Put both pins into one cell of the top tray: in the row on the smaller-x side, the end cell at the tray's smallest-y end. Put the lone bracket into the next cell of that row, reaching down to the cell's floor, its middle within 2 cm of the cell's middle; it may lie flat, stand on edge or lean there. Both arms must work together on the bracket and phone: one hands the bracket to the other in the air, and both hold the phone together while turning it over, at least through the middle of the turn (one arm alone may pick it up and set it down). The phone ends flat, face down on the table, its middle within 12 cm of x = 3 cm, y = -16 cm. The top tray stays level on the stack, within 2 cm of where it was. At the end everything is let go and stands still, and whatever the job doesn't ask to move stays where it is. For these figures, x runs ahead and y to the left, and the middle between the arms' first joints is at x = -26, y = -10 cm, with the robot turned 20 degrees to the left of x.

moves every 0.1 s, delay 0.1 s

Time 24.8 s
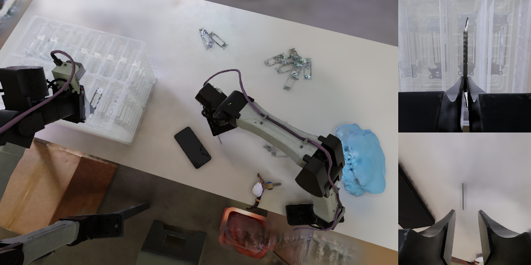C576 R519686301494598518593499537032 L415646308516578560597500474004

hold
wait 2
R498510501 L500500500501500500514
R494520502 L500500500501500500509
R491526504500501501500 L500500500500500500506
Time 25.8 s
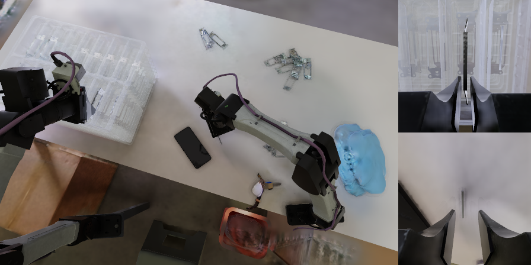C576 R519693301495598517593498537032 L416645308516578561597500474012

R493520503 L510450500
R493518503 L533466488495500500504
R494516503 L554485476491499501500
R494514503 L568501470489498502506
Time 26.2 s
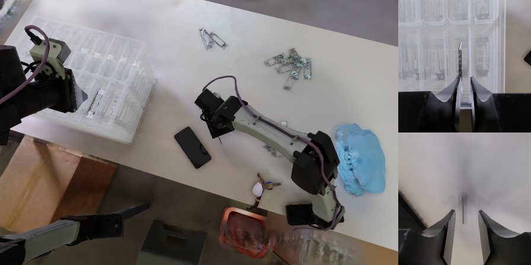C576 R519695301495598517593499537032 L423626310520572566596500470014

R494513502 L568502473491494502500
R495513502 L561501481493491503505
R495513501 L556501486494489504500
R496511501 L546502491495488504500
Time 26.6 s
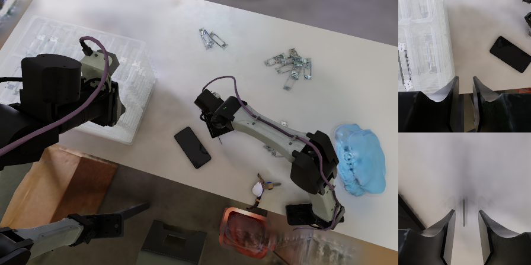C576 R518697302494598517593499537032 L450623300526575561593497464020

R497506500 L537504492496488505500
R497502500 L522506494497489505500
R498502500 L513506497497490505500
R497502500501501501468 L502507500498491505500
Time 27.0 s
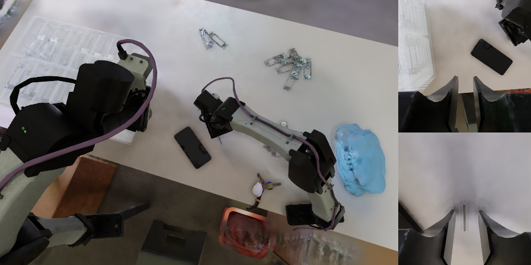C576 R518698302495598517593499537032 L466622296524576560594497466021

R497502500501501501468 L496507502498492505500
R500502500500501500484 L493508503498493506500
R501502500 L494508503498495506500
L495507503498495505500
